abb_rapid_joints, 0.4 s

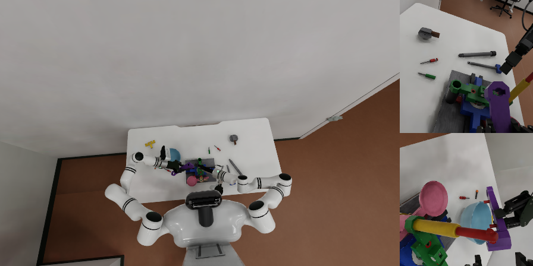R joints 29 79 30 129 9 -38 -225, 285 9 228, 44 68 -59, 28 52 81, 52. L joints -35 -77 121 67 -119 -75 69, 297 118 194, -13 -72 -68, -95 -12 30, 26. Camera 74 11 1396, 36 -2 -93, -10 -100 -1
T_ROB_R: MoveAbsJ [29.2,78.8,29.8,129.0,9.2,-38.1,-225.2], vmax, fine, tool0;
T_ROB_R: g_MoveTo 51.6;
T_ROB_L: MoveAbsJ [-35.0,-76.6,121.5,66.9,-118.9,-74.6,68.9], vmax, fine, tool0;
T_ROB_L: g_MoveTo 25.9;

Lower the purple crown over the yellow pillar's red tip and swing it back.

T_ROB_R: MoveAbsJ [18.9,60.8,30.8,128.2,9.2,-13.8,-217.6], vmax, fine, tool0;
T_ROB_R: g_MoveTo 52.2;
T_ROB_L: MoveAbsJ [-39.2,-65.5,121.5,96.2,-110.1,-67.2,44.2], vmax, fine, tool0;
T_ROB_L: g_MoveTo 0.0;
